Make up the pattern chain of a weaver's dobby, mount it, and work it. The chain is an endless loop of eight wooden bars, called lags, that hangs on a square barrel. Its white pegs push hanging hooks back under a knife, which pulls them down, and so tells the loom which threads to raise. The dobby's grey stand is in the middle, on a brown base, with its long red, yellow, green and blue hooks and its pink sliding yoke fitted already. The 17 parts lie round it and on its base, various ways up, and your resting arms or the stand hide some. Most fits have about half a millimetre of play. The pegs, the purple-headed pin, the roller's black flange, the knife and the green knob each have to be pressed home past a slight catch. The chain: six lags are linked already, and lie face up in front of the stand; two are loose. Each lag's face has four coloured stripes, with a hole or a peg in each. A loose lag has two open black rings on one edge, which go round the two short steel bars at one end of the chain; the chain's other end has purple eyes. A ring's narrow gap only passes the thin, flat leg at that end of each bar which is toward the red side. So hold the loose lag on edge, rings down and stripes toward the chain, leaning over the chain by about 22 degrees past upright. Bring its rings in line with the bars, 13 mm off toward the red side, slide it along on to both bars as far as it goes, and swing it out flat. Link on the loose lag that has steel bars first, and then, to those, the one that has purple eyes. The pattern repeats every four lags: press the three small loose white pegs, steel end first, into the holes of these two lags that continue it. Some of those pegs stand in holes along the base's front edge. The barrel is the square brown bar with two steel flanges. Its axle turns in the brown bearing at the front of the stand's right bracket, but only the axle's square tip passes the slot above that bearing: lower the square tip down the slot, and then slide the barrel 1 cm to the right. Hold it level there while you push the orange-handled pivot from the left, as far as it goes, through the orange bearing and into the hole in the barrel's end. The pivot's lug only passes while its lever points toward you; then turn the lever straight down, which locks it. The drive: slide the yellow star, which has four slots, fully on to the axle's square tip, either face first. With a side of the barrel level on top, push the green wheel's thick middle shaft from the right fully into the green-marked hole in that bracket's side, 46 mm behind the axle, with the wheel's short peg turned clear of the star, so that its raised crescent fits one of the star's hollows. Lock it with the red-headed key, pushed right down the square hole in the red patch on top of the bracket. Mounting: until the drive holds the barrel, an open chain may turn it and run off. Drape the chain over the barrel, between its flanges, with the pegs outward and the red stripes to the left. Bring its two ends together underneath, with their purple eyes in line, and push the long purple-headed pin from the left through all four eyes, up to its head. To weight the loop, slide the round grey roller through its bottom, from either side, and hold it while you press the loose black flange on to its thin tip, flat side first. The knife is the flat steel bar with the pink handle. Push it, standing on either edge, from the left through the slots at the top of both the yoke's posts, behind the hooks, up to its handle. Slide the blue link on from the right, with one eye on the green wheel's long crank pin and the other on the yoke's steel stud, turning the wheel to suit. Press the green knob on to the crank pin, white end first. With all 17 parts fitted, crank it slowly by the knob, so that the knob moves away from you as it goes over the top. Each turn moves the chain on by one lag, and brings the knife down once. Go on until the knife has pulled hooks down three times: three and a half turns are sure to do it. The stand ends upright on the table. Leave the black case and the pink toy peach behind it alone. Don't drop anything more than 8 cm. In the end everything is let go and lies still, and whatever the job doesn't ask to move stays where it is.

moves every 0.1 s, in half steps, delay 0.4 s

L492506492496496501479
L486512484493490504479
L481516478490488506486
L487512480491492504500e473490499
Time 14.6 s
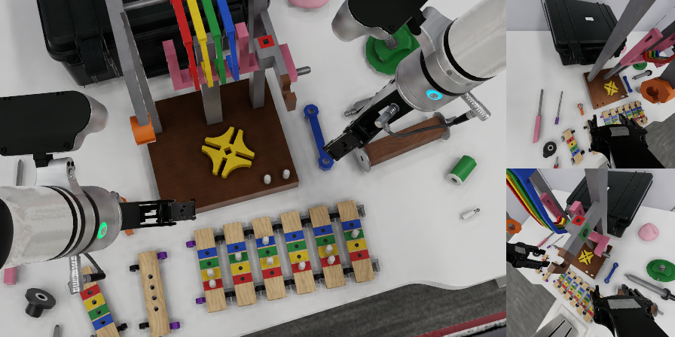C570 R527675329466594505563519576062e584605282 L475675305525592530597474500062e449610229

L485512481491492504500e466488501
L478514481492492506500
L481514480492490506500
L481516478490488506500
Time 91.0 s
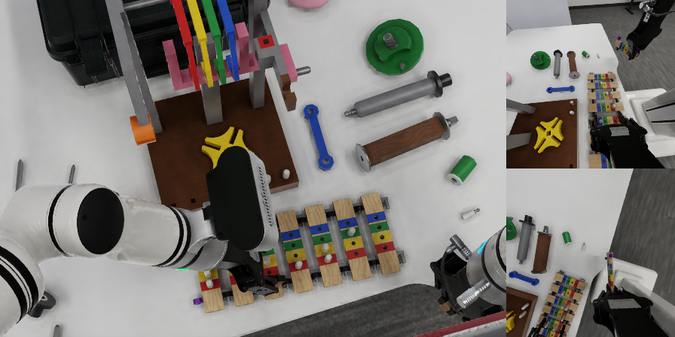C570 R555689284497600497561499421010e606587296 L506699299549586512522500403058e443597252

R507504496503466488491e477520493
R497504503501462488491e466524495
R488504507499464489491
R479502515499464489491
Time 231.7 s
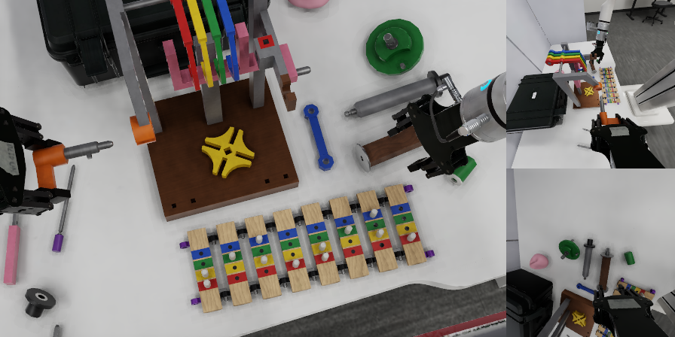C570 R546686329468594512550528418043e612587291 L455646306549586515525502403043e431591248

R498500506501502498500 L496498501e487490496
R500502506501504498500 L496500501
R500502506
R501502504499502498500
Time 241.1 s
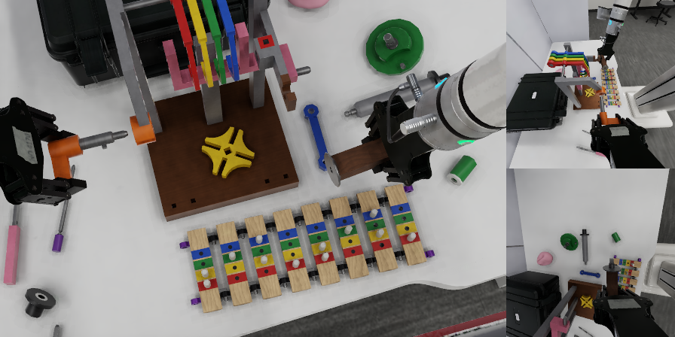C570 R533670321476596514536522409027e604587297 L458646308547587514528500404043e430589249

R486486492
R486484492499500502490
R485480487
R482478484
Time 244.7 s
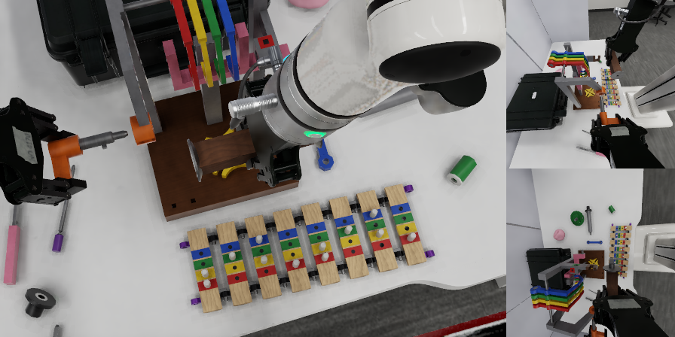C570 R499640312476596516528523407027e568578305 L458646308547587514528500404043e430589249

R485498510
R485498510
R485498508
R486498506
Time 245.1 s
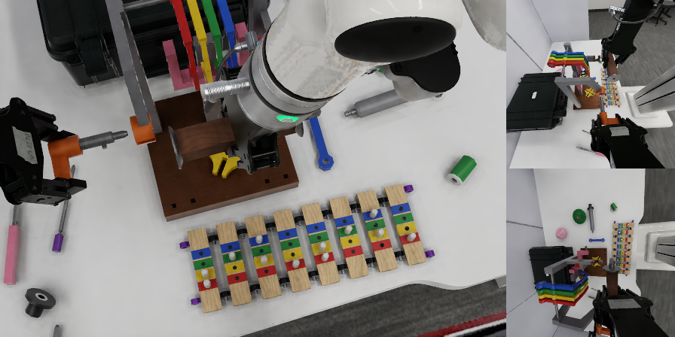C570 R496639314477596517527523407027e564576305 L458646308547587514528500404043e430589249

R486498506
R488498505
R490498506
R493498502
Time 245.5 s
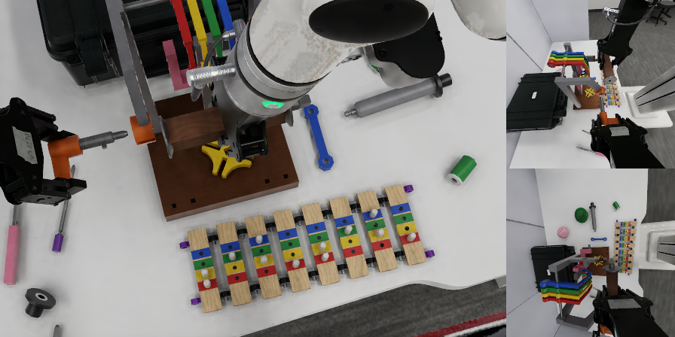C570 R493639316477596517527523407027e563575305 L458646308547587514528500404043e430589249

R495500503
R495502503
R495502505
R495502505
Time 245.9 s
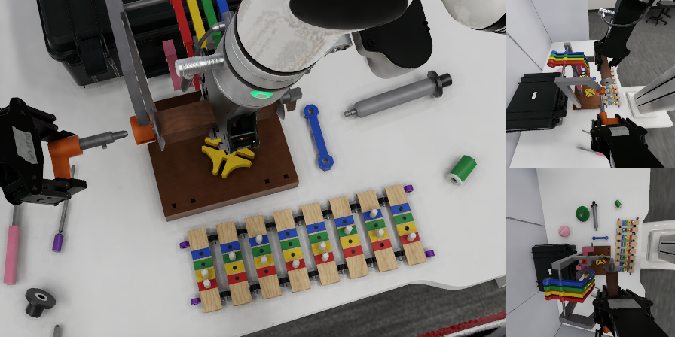C570 R492639318477596517527523407027e561574305 L458646308547587514528500404043e430589249

R495502503
R495502503
R495500503
R496500505
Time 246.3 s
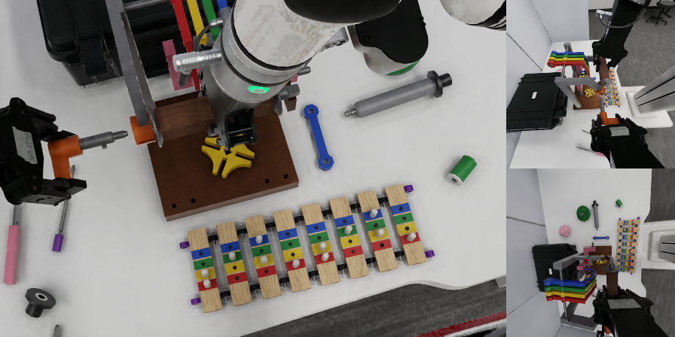C570 R491639319477596517527523407027e561574305 L458646308547587514528500404043e430589249

R495500505
R497502503
R495502503
R497502503
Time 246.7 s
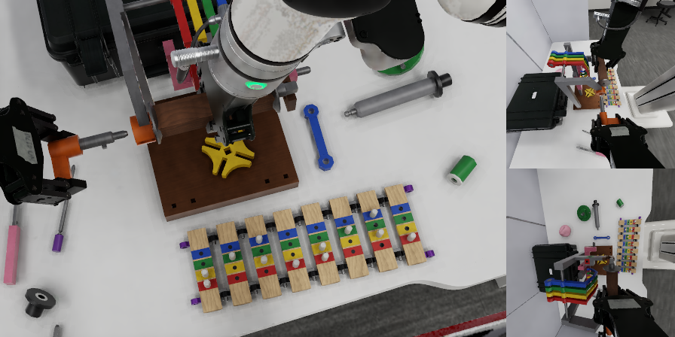C570 R491640320477596516527523407027e561574305 L458646308547587514528500404043e430589249

R497502503
R497500503
hold
hold
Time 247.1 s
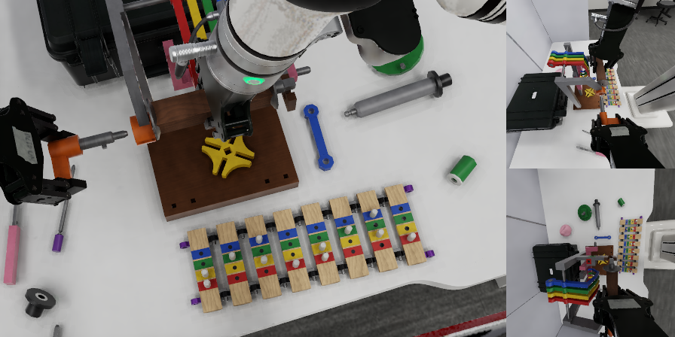C570 R490640321477596516527523407027e561574305 L458646308547587514528500404043e430589249

R496498499
R496498499
hold
hold
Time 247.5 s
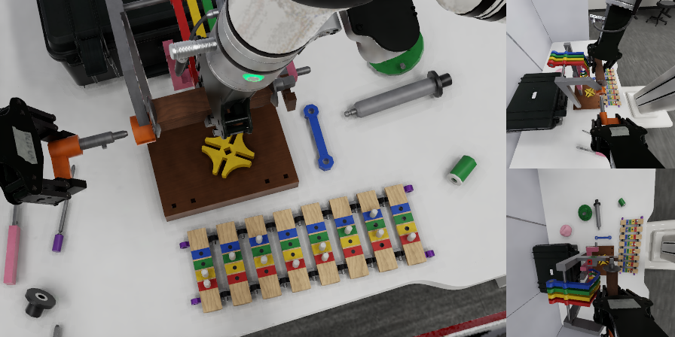C570 R490641322477596516527523407027e560574305 L458646308547587514528500404043e430589249

R499500498
R501502496499500498490
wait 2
R500502500
R500504500
R500504500
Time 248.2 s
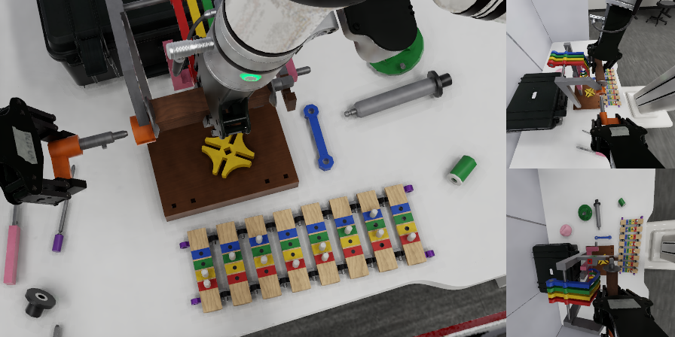C570 R490641322477596516528522406027e560574305 L458646308547587514528500404043e430589249

hold
R502504501
R502504501
R502504501
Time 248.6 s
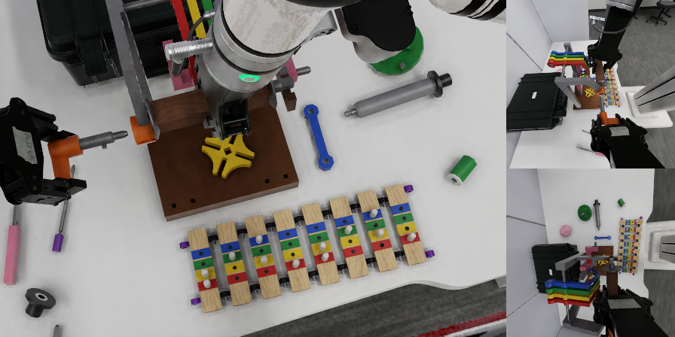C570 R490641321478596516528522406027e560574305 L458646308547587514528500404043e430589249

hold
R502504501
hold
R500502500
hold
R500502500
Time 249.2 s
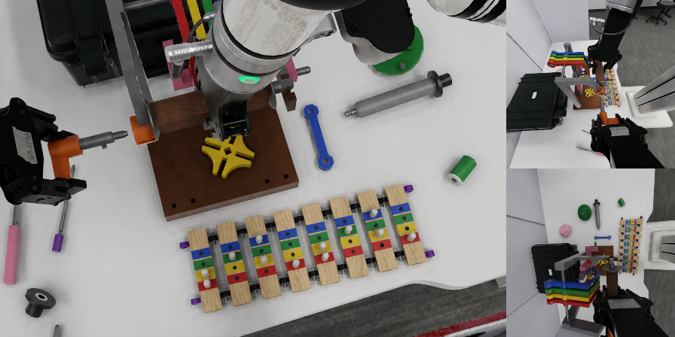C570 R490642321478596516528522406027e560574305 L458646308547587514528500404043e430589249

R502504501
Re507494506
R500502500e505492505
hold
R498500501
hold
